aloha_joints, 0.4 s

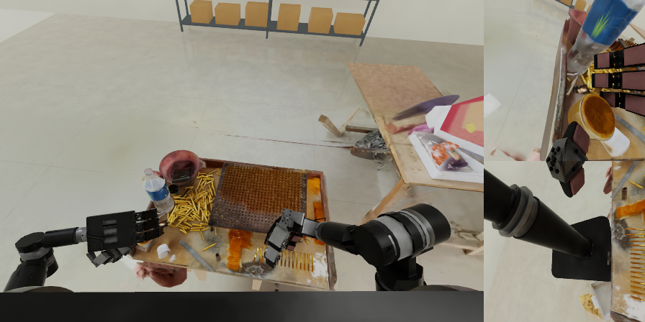R joints 113 -101 -109 -116 -5 110 32, 295 -98 239, 9 90 -44, -5 -43 -90, 117, tips -38 84 168, 68 210 227, 66 238 202, 65 257 170. L joints 71 74 64 40 -82 -107 -28, 435 362 71, -36 -53 -77, -81 59 -2, 58, tips -26 -97 159, -16 -168 178, -31 -176 143, -30 -194 115. Torso joints 13. Base. Camera 110 2 893, 64 -1 -77, 0 -100 1
[1.236, 1.300, 1.122, 0.696, -1.435, -1.870, -0.493, 0.47, -0.026, -0.097, 0.159, -0.016, -0.168, 0.178, -0.031, -0.176, 0.143, -0.030, -0.194, 0.115, 1.972, -1.769, -1.902, -2.022, -0.085, 1.924, 0.554, 1.00, -0.038, 0.084, 0.168, 0.068, 0.210, 0.227, 0.066, 0.238, 0.202, 0.065, 0.257, 0.170, 0.013, 0.000, 0.000, 0.000]

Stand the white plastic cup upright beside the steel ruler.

[1.245, 1.297, 1.119, 0.705, -1.439, -1.875, -0.492, 0.67, -0.026, -0.096, 0.160, -0.006, -0.184, 0.190, -0.012, -0.204, 0.163, -0.011, -0.222, 0.133, 1.972, -1.769, -1.902, -2.022, -0.085, 1.924, 0.554, 1.00, -0.037, 0.084, 0.167, 0.068, 0.210, 0.227, 0.066, 0.239, 0.202, 0.065, 0.257, 0.170, 0.013, 0.000, 0.000, 0.000]
